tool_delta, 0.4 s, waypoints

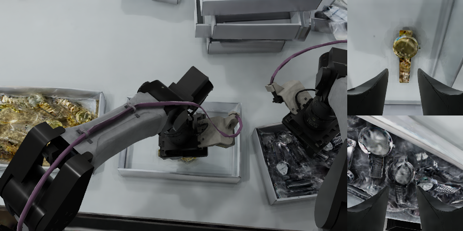R 324 809 293, 0 100 -2, 77 1 64, 41. L 7 820 294, 29 96 -1, -2 -1 -100, 41. Camera 861, 0 91 42, 100 0 0

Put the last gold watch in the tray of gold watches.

R506509456500500500499 L495503521499500503499
